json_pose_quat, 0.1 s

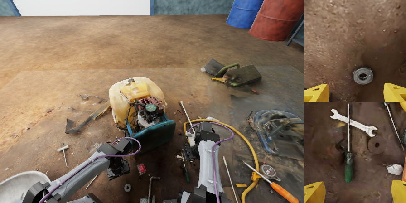R 199 -280 393, 14 1 -99, 9 -100 0, 58. L 148 100 336, -2 -2 -100, 30 -95 2, 49. Camera -84 -48 1106, 70 -4 -72, -5 -100 1
{"right": {"position": [0.199, -0.280, 0.393], "rotation": [0.002, -0.997, -0.046, -0.068], "gripper": 0.058}, "left": {"position": [0.148, 0.100, 0.336], "rotation": [0.010, 0.988, 0.152, -0.010], "gripper": 0.049}}

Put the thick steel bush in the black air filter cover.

{"left": {"position": [0.123, 0.084, 0.338], "rotation": [0.004, 0.999, 0.030, -0.008], "gripper": 0.056}}
